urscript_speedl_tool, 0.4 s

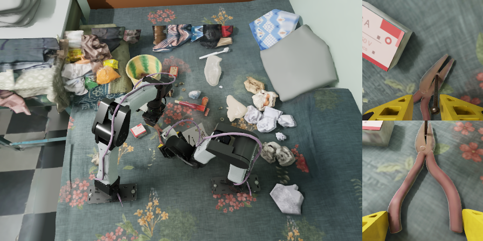R -65 968 386, -50 62 60, 77 -2 64, 70. L -134 924 470, -14 99 -10, 42 15 90, 25. Camera 981, 0 89 46, 100 1 0

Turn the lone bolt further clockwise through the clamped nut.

speedl(in_tool([0.000, 0.000, 0.000, 0.00, 0.00, 0.00]), a=5) # right
rq_move(67) # right
speedl(in_tool([0.003, -0.002, -0.005, -0.16, -0.16, -0.58]), a=5) # left
rq_move(186) # left
